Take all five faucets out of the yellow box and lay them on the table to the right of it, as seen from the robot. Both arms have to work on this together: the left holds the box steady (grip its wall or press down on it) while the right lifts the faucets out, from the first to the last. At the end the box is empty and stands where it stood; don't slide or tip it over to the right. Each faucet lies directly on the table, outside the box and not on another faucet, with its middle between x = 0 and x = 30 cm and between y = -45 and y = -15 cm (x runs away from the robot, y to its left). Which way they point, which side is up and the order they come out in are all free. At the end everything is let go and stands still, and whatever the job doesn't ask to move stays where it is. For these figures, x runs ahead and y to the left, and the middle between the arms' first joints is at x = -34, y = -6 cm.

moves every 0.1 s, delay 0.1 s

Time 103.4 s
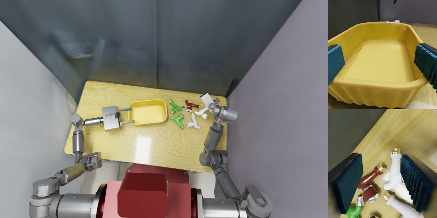C568 R570749363515585550558533426039e554727278 L454764350596513524525499403074e398742271

L498505499
L498505499
L499505499
L499505499
L499505499
L499494499
L499483499
L492477497
L486473496
L484472495
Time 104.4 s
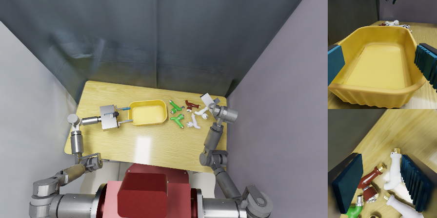C568 R570749363515585550558533426039e554727278 L451756348596516524524500403074e398742270

L483472495
L490484497
L497496499
hold
hold
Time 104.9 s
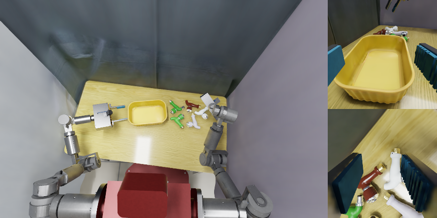C568 R570749363515585550558533426039e554727278 L446749347596516524525501403074e396742270

hold
hold
hold
hold
hold
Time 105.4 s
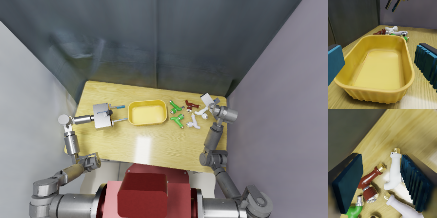C568 R570749363515585550558533426039e554727278 L446749347596516524525501403074e396742270

hold
hold
hold
hold
hold
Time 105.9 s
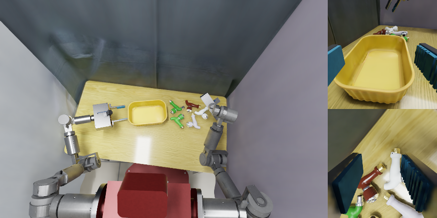C568 R570749363515585550558533426039e554727278 L446749347596516524525501403074e396742270

done
